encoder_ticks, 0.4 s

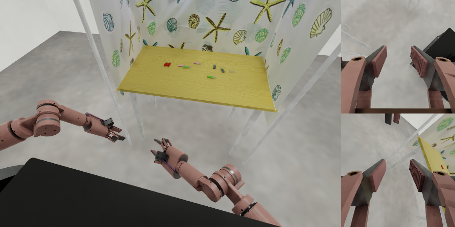R joints -85 117 57 -75 -9 28 -51, 375 167 96, 53 68 -51, 77 -14 62, 42. L joints -71 -64 113 -136 -18 70 -6, 407 355 70, 36 -35 -87, -70 -71 0, 43. Torso joints 141. Base. Head 15 50. Camera 59 18 728, 62 16 -77, 25 -97 0
1085,3379,2695,1200,1942,2366,1473,42,1245,1323,3330,500,1840,2840,1978,43,141,0,0,2048,2218,2616

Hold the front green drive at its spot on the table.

1085,3380,2695,1199,1943,2366,1473,42,1245,1323,3330,500,1840,2840,1978,44,141,19,-4,2041,2218,2615
